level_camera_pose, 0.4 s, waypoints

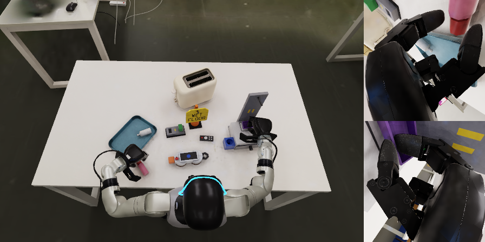R 348 959 512, -10 93 36, -9 -37 92, 2, tips 7 82 126, 6 91 123, -40 45 61. L -211 1017 350, -3 100 2, -81 -1 -59, 37, tips -4 -64 132, -4 -106 134, -41 -42 56. Camera 1046, 0 87 50, 100 0 0
R587740378490593536491463592002t500500500i500500500m500500500 L447754337497600502419499441037t500500500i500500500m500500500

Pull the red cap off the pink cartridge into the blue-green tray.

R587740378490593536491463593000 L447758337498600503418500442042i500501500
